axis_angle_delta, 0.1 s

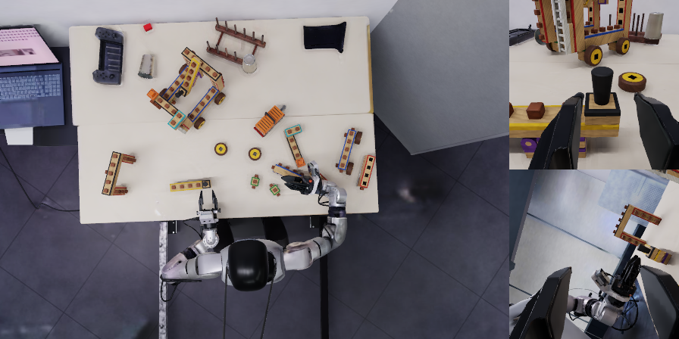R 249 -139 165, 26 94 24, 42 12 -90, 51. L 230 157 84, 100 1 0, 1 -100 0, 36. Camera 240 -24 1505, 5 -1 -100, -9 -100 0

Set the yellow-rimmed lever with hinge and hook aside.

right position: 0.0 0.0 0.0; rotation: 0.21 0.94 0.26 0.1; gripper: 5.1
left position: 2.2 0.2 0.0; rotation: -0.13 0.28 0.95 0.3; gripper: 3.6
